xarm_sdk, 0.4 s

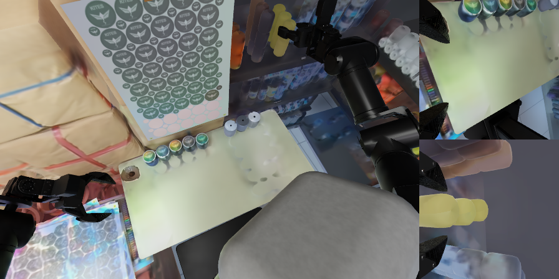R 748 -541 304, 93 -15 -35, -16 -99 0, 72. L 385 320 163, -20 -54 -82, -94 35 0, 92. Camera 161 70 866, 39 -17 -91, -40 -92 0
right.set_servo_cartesian([747.7, -541.2, 303.9, -179.8, -69.8, -9.4])
right.set_gripper_position(662)
left.set_servo_cartesian([385.3, 320.5, 163.2, -180.0, -35.3, -110.3])
left.set_gripper_position(850)

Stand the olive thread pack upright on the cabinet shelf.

right.set_servo_cartesian([645.5, -522.9, 344.6, -180.9, -70.5, -7.9])
right.set_gripper_position(666)
left.set_servo_cartesian([385.2, 320.6, 163.0, -179.9, -35.3, -110.5])
